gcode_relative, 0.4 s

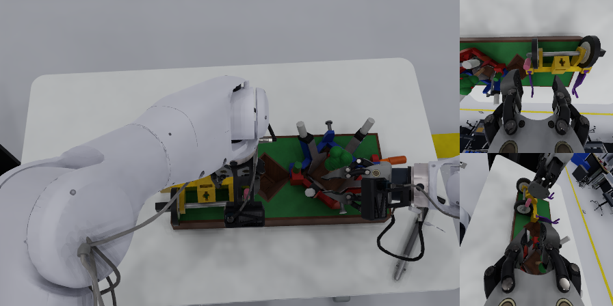R 405 -126 223, 20 92 -33, 91 -5 42, 22. L 431 43 193, -10 -3 -99, 4 100 -3, 57. Camera 139 72 1019, 39 -2 -92, -6 -100 0

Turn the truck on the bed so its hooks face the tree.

T1 G91 G1 X41.9 Y33.6 Z0.2 A-4.4 B2.1 C5.5 S22.5
T2 G91 G1 X21.9 Y38.2 Z-16.6 A1.3 B6.2 C1.3 S57.2
